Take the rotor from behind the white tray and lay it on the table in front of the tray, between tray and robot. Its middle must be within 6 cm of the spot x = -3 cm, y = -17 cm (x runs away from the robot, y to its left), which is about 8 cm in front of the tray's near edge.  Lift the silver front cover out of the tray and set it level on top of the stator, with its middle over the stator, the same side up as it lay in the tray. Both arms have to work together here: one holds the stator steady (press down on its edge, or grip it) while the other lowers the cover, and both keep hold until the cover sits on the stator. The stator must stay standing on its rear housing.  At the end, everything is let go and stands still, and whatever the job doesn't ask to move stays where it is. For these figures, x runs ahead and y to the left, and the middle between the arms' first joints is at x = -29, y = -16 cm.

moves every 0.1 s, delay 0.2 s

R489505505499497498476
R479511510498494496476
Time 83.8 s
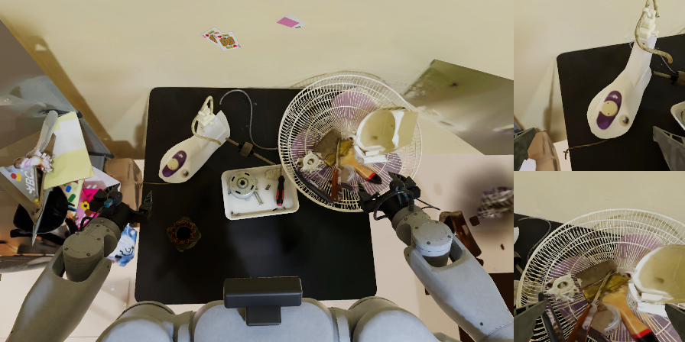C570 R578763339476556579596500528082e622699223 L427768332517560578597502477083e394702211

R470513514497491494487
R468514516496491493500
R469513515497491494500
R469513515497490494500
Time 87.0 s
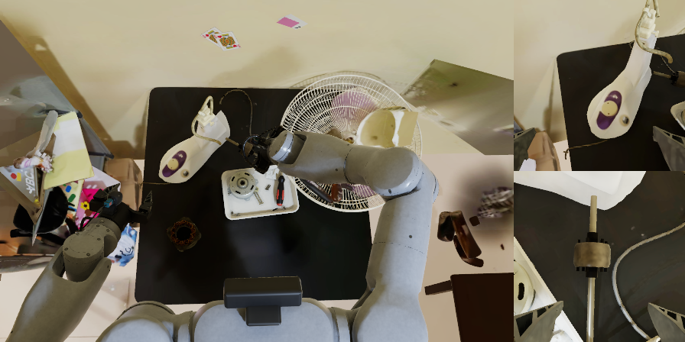C570 R508805374473587540548476584059e572696314 L427768332517560578597502477083e394702211

R497501501
hold
hold
hold
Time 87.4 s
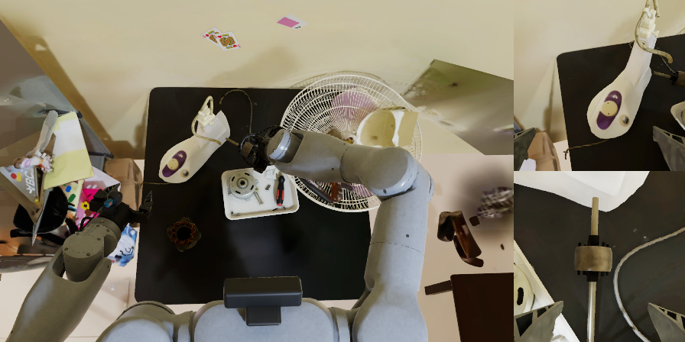C570 R506805374473588540547476585059e570698314 L427768332517560578597502477083e394702211

R491512502
R482522506500501500500
R480528506
R483527507
R488523507500501500500
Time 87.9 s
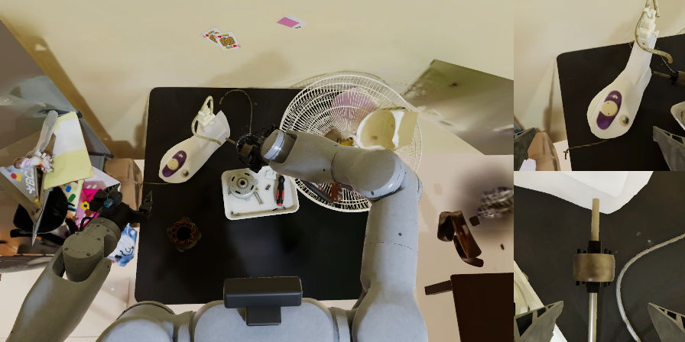C570 R502812377474588540548476585059e564703314 L427768332517560578597502477083e394702211

R491519505
R493514503
R495511503
R496510504
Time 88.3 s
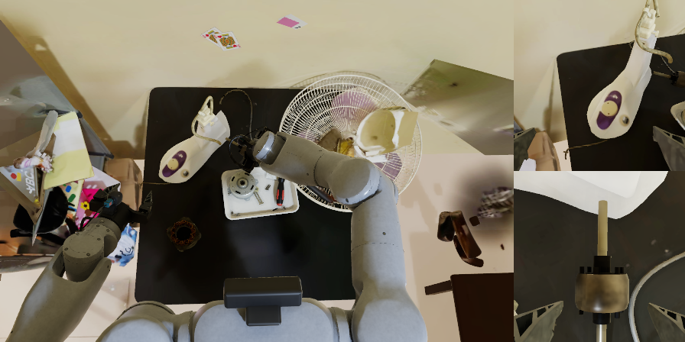C570 R498820379474588540549476584059e557711313 L427768332517560578597502477083e394702211

R497509503
R498507502
R498506502
R498506502
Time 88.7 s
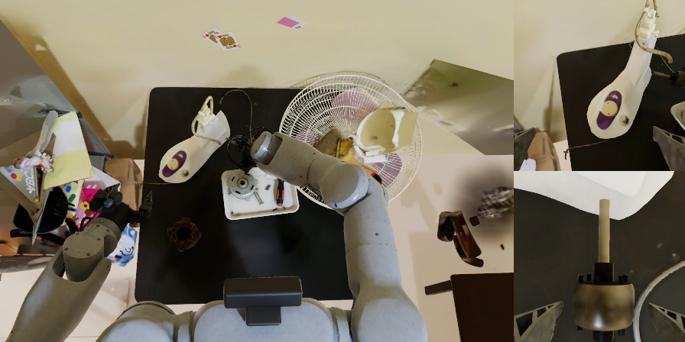C570 R497823381474588540549476584059e553714312 L427768332517560578597502477083e394702211

R498506502
R498505502
R498504501
R499502500
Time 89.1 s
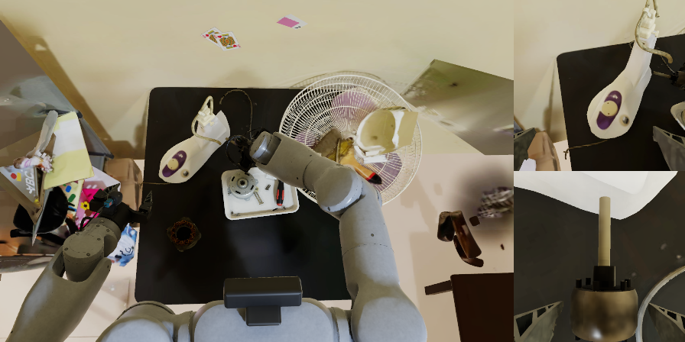C570 R496825382474588540549476584059e551717311 L427768332517560578597502477083e394702211

hold
hold
hold
R500500500500500500460
R500500500500500500460
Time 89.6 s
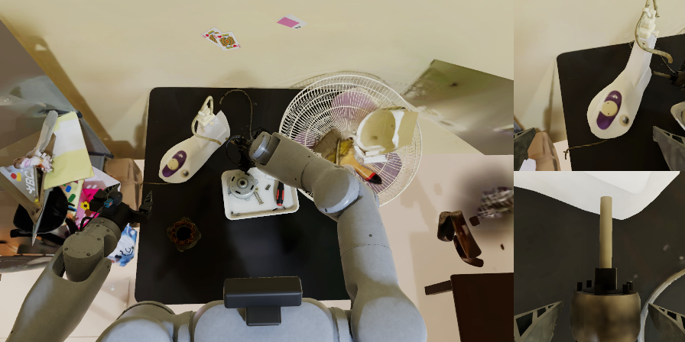C570 R496826382474588540549476584059e550717310 L427768332517560578597502477083e394702211

R500500500500500500460
R500500500500500500460
R500500500500500500460
R494496504500494500490
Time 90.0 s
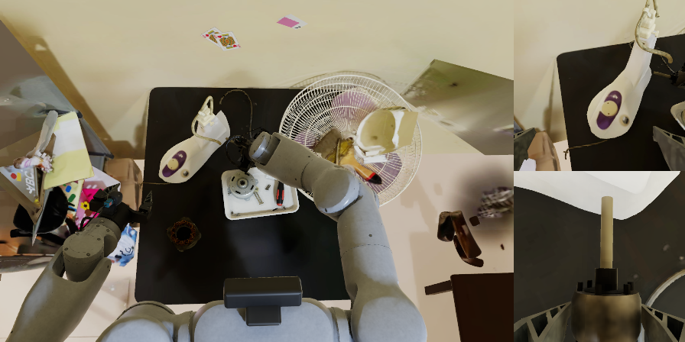C570 R496826382474588540549476584044e549717310 L427768332517560578597502477083e394702211

R488492508500488500490
R489476505501492500490
R494463500
R500458483498498500490
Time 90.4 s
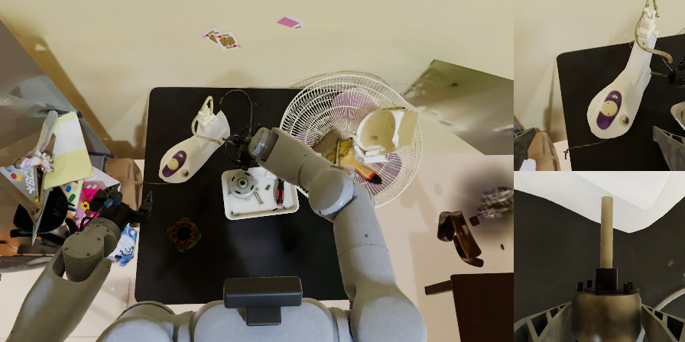C570 R493824382470588536540477589044e549716311 L427768332517560578597502477083e394702211

R504461469496497499490
R504477463495497499490
R504489467496497500490
R505497466496497499490
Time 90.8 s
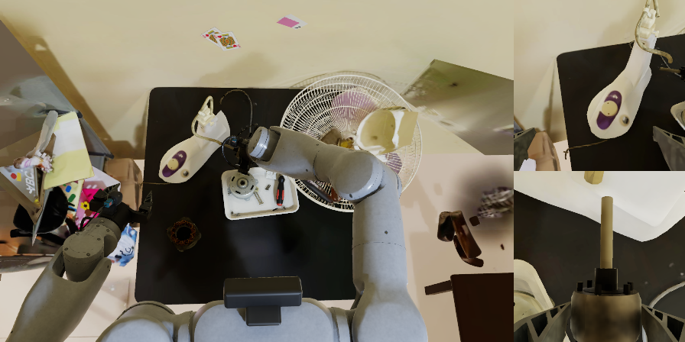C570 R493810370471590531535480591044e559702315 L427768332517560578597502477083e394702211

R504497478
R503498477498498500490
R504498471497497499490
R505499464495497499490
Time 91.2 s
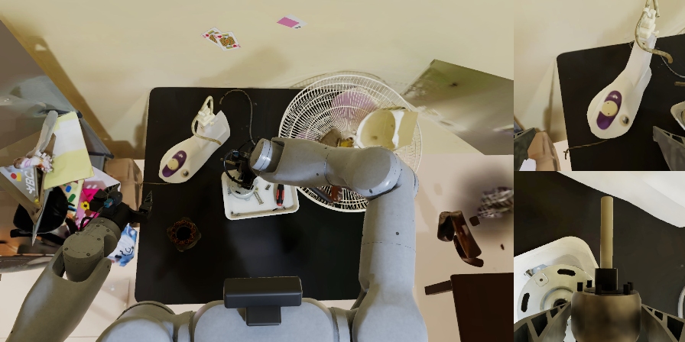C570 R495810359470592526532484593044e565697315 L427768332517560578597502477083e394702211

R503498477497498499490
R503498478498498499490
R503498471497498499490
R504499464495497499490
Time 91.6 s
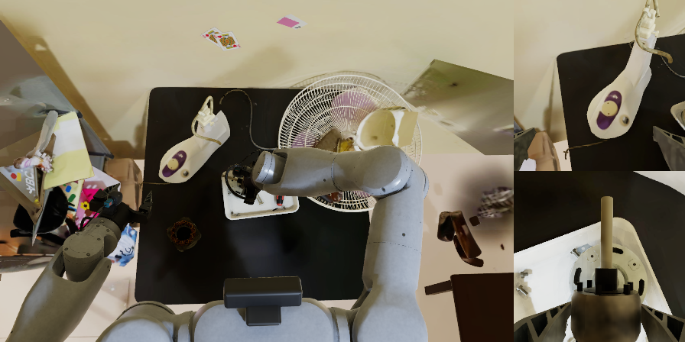C570 R497810348471594520528488595044e568696315 L427768332517560578597502477083e394702211

R503499477497498499490
R503498477498499499490
R504498470497498499490
R504499463495497499490
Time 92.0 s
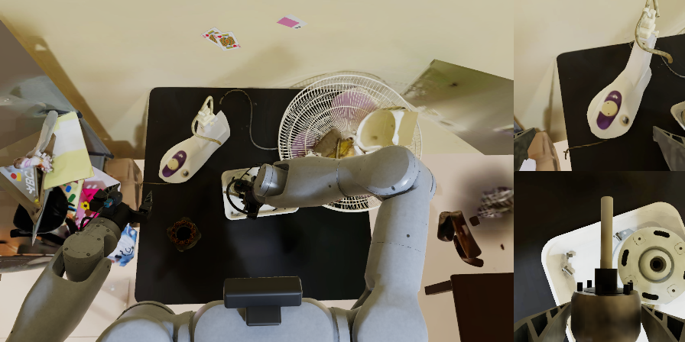C570 R498810335473595515525492597044e571695314 L427768332517560578597502477083e394702211

R503499477497498499490
R503500476498498500490
R504501470498498499490
R504502463496497499490
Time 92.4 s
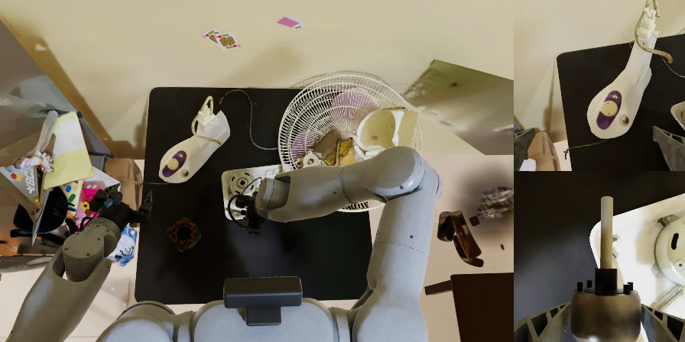C570 R500810324474596509521497598044e574694313 L427768332517560578597502477083e394702211

R502502475497498500490
R502513484
R501521488
R501523486
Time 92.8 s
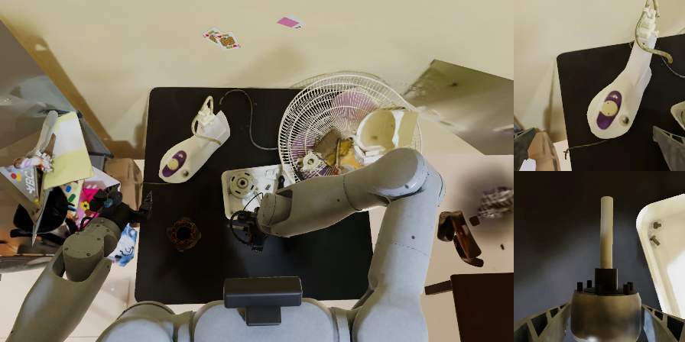C570 R502812313474596506518499598044e575697313 L427768332517560578597502477083e394702211

R500518490
R500513493
R499511497
R499510499
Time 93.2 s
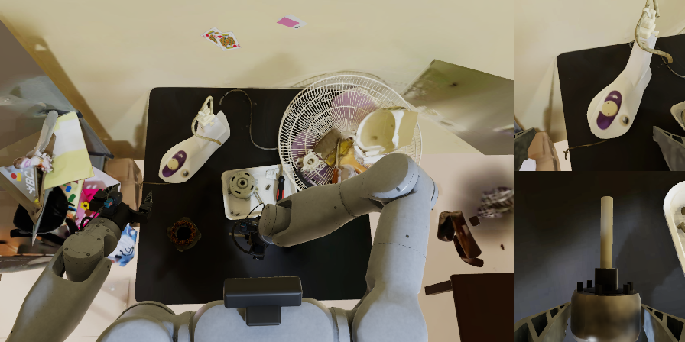C570 R502820308475597505518500598044e574702312 L427768332517560578597502477083e394702211

R499509500
R499507500
R499506500
R499505500
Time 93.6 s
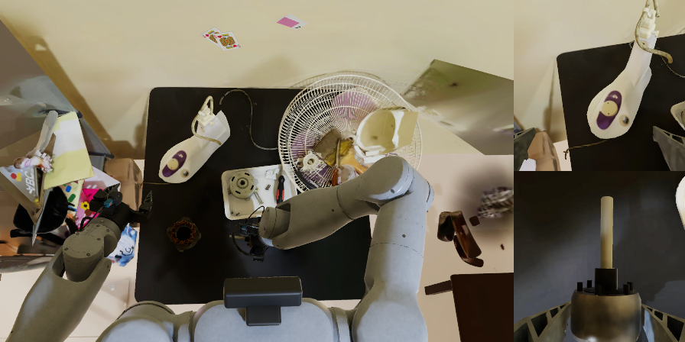C570 R502824308475597505518500598044e573705312 L427768332517560578597502477083e394702211

R499505500
R498505500
R499504500
R499502500
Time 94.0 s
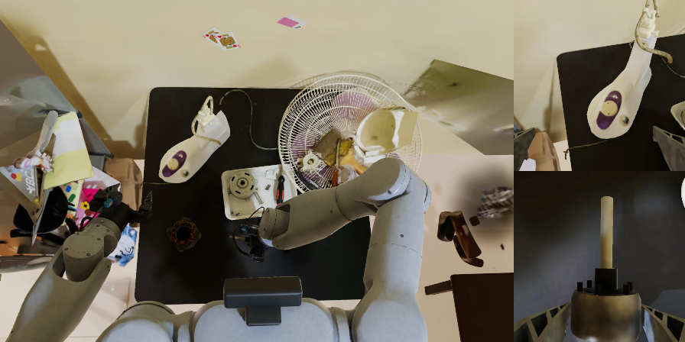C570 R502826308475597505519500598044e572706312 L427768332517560578597502477083e394702211

hold
hold
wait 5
R500502499500500500539 L500500500500500500460
R500502499500500500539 L500500500500500500460
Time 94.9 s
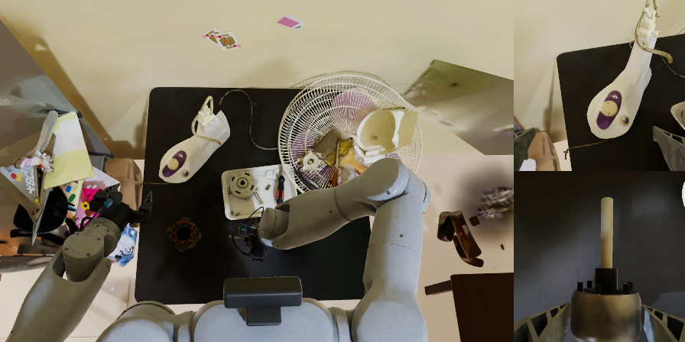C570 R502826308474596505518500598044e572707312 L427768332517560578597502477083e394702211

R500501499500500500532 L500500500500500500460
R500500501500500500512 L500500500500500500460
L500500500500500500464
L500500500500500500481
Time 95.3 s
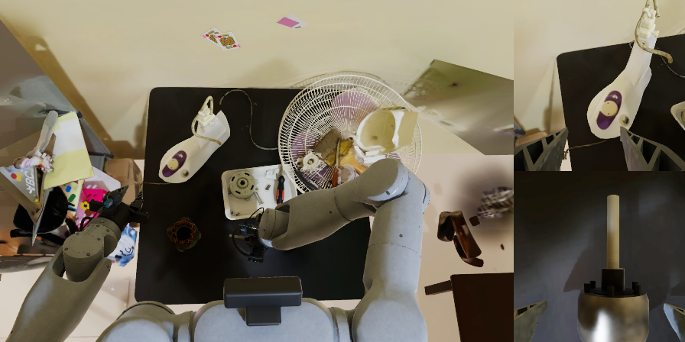C570 R502827308474597505518500598082e572707312 L427768332517560578597502477020e394702211

hold
hold
hold
R500487500 L504509492
